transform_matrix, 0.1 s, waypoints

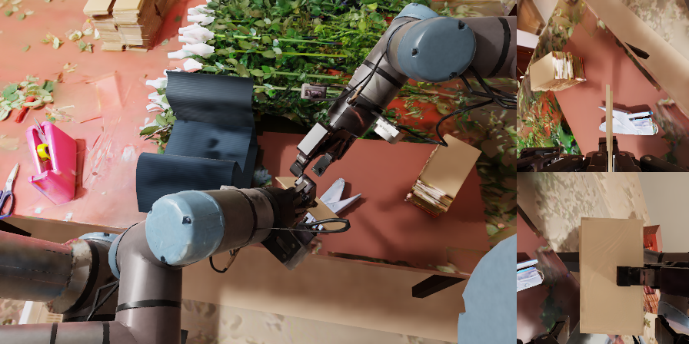R 372 14 200, -56 52 -64, -48 43 77, 88. L 313 3 194, 48 -43 -76, -57 51 -64, 5. Camera 71 2 757, 46 16 -87, 16 -98 -9
right matrix: -0.674 -0.476 -0.565 0.372 -0.739 0.427 0.522 0.014 -0.007 0.769 -0.639 0.200; gripper: 0.088
left matrix: -0.667 -0.573 0.477 0.313 -0.745 0.507 -0.434 0.003 0.007 -0.644 -0.765 0.194; gripper: 0.005

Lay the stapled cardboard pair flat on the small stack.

right matrix: -0.678 -0.471 -0.565 0.358 -0.735 0.430 0.524 0.021 -0.004 0.771 -0.637 0.188
left matrix: -0.665 -0.574 0.478 0.313 -0.747 0.504 -0.434 0.003 0.008 -0.646 -0.763 0.195; gripper: 0.000
